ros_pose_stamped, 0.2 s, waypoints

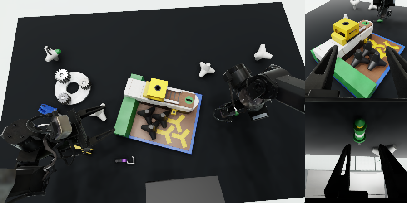R 388 -328 53, 8 -53 -84, 99 16 0, 34. L 346 161 179, 37 -92 -9, -93 -37 -3, 63. Camera 230 41 677, 30 -2 -95, -7 -100 0
right_pose: {position: {x: 0.3880, y: -0.3284, z: 0.0530}, orientation: {x: 0.621, y: 0.732, z: -0.183, w: 0.213}}
right_gripper: {position: 0.0345}
left_pose: {position: {x: 0.3463, y: 0.1608, z: 0.1789}, orientation: {x: 0.607, y: -0.423, z: 0.563, w: 0.368}}
left_gripper: {position: 0.0630}

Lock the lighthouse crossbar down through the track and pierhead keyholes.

right_pose: {position: {x: 0.3844, y: -0.3354, z: 0.0487}, orientation: {x: 0.620, y: 0.731, z: -0.191, w: 0.210}}
right_gripper: {position: 0.0336}
left_pose: {position: {x: 0.3465, y: 0.1608, z: 0.1793}, orientation: {x: 0.607, y: -0.422, z: 0.563, w: 0.369}}
left_gripper: {position: 0.0644}
